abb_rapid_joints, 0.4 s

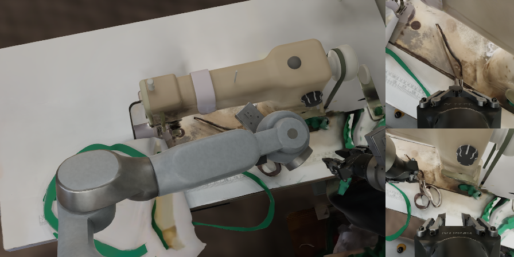R joints -46 -2 -24 132 95 -31 28, 345 -299 132, 45 14 -88, 29 -96 0, 33. L joints 3 -89 66 -78 -146 -26 -78, 434 -146 42, 27 2 -96, 48 -87 12, 0. Camera 123 70 1162, 33 -8 -94, -23 -97 0
T_ROB_R: MoveAbsJ [-46.3,-2.5,-24.1,132.0,94.8,-30.6,28.1], vmax, fine, tool0;
T_ROB_R: g_MoveTo 32.8;
T_ROB_L: MoveAbsJ [3.1,-89.1,65.5,-78.3,-146.1,-25.9,-78.3], vmax, fine, tool0;
T_ROB_L: g_MoveTo 0.0;

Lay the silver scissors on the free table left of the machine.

T_ROB_R: g_MoveTo 34.3;
T_ROB_L: MoveAbsJ [3.7,-89.7,64.5,-76.4,-146.9,-25.7,-77.5], vmax, fine, tool0;
T_ROB_L: g_MoveTo 34.0;
